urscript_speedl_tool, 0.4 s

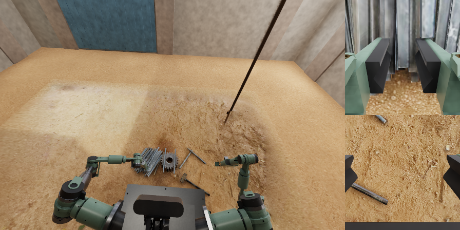R 441 1126 468, 0 96 28, 100 1 -5, 75. L -239 1383 544, 4 99 9, 89 1 -46, 24. Camera 1422, 2 74 67, 100 -3 0

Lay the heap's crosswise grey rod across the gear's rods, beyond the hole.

speedl(in_tool([0.000, 0.000, 0.000, 0.00, 0.00, 0.00]), a=5) # right
rq_move(0) # right
speedl(in_tool([0.001, 0.004, 0.000, 0.00, -0.03, 0.00]), a=5) # left
rq_move(255) # left
